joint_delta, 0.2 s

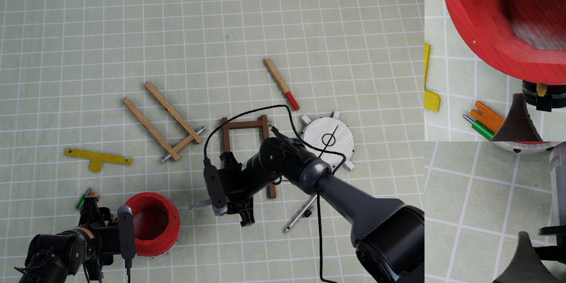R joints 35 111 -73 39 49 -94, 276 18 48, -11 47 -87, 97 24 0, 36. L joints -12 65 -29 -8 35 83, 219 229 75, 34 -17 -93, -94 -4 -34, 51. Camera -5 42 1074, 37 -2 -93, -4 -100 0

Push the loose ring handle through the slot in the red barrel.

R500500500500500500464 L500492496511506489501
